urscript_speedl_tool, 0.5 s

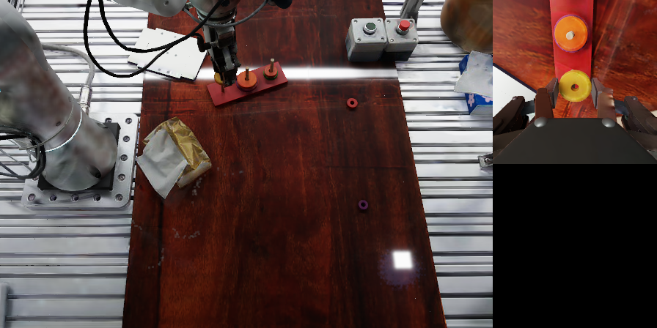R -52 764 521, 1 100 1, 35 0 -94, 40. Camera 847, 0 93 38, 100 0 0

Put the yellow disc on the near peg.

speedl(in_tool([-0.003, -0.007, 0.006, 0.00, 0.00, 0.00]), a=5)
rq_move(255)
